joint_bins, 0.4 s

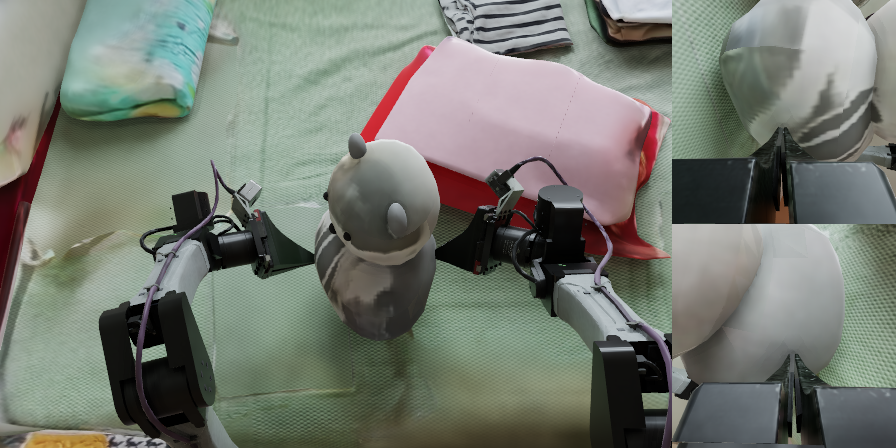R joints 3 102 55 14 -59 22, 385 -56 144, 39 88 -28, 49 -46 -74, 0. L joints 15 111 71 -30 69 -10, 382 166 131, 36 -87 -34, -4 -38 92, 0. Camera 0 -3 960, 47 13 -87, 6 -99 -12

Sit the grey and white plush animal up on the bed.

134 173 199 62 102 79 0 131 72 56 203 99 57 0
